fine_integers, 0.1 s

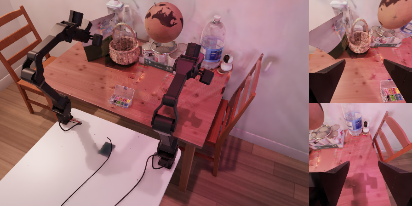R 352 -291 289, 74 -2 -68, -9 -99 -6, 65. L 356 297 316, 78 -2 -63, -1 -100 2, 86. Camera -538 -499 1019, 62 30 -72, 43 -90 0
35182,-29112,28942,-28522,1705,-12536,6453,35586,29736,31621,28125,0,13488,8600

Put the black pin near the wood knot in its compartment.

33710,-26899,24569,-29035,4666,-10596,4721,35547,31639,34094,28290,660,13592,8600
